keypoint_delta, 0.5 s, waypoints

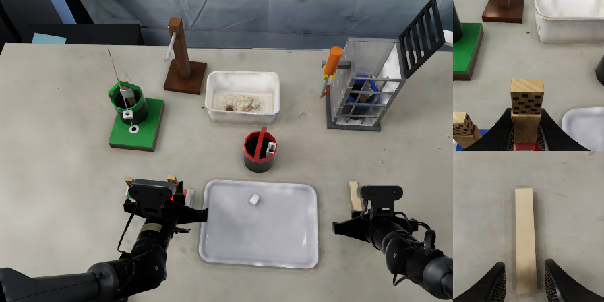R 275 814 242, -1 82 57, 100 0 3, 30. L -129 747 284, 12 50 86, 99 0 -14, 17. Camera 850, -2 90 44, 100 3 0

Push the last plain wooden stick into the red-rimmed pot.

R502520498495500500504500500 L499500500484500503518500498
